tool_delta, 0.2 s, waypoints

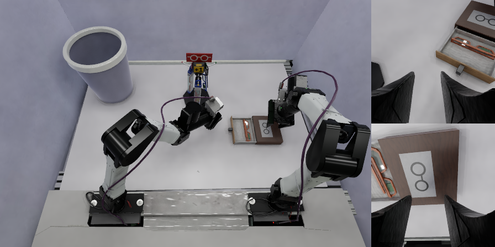R 386 769 427, -3 96 28, 99 6 -10, 49. L 143 752 467, 81 22 54, 54 7 -84, 37. Camera 851, 0 87 49, 100 0 0

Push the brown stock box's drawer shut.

R514509501493507498501 L481527511470491506499
